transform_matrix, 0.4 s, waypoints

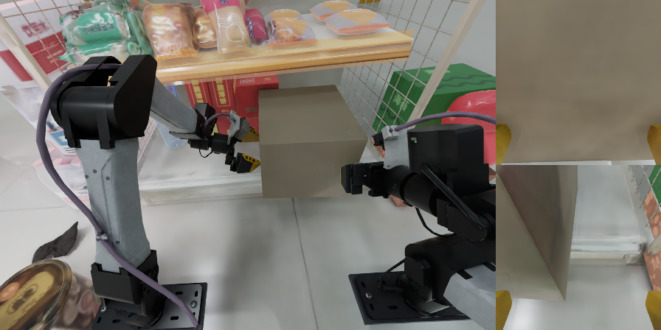R 218 -233 122, 83 0 -56, 1 -100 1, 94. L 375 18 76, -3 -95 -32, -99 6 -9, 94. Camera -94 20 481, 71 5 -70, -3 -100 -9
right matrix: 0.560 0.008 0.828 0.218 0.013 -1.000 0.000 -0.233 0.828 0.010 -0.560 0.122; gripper: 0.094
left matrix: -0.110 -0.993 -0.032 0.375 -0.310 0.064 -0.948 0.018 0.944 -0.094 -0.315 0.076; gripper: 0.094

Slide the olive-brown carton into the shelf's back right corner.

right matrix: 0.560 0.008 0.828 0.217 0.013 -1.000 0.001 -0.233 0.828 0.010 -0.560 0.122
left matrix: -0.070 -0.989 -0.133 0.350 -0.291 0.147 -0.945 -0.067 0.954 -0.027 -0.298 0.087
